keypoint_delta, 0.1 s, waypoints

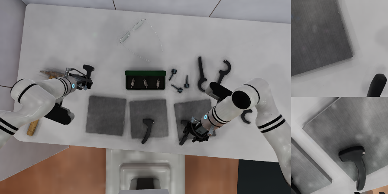R 168 787 -101, -25 87 -43, 86 0 -51, 31. L -228 798 117, 12 96 26, -92 1 40, 16. Camera 868, 0 100 6, 100 0 0

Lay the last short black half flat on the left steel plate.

R526496538508511520517511517 L517501445513501493484501505
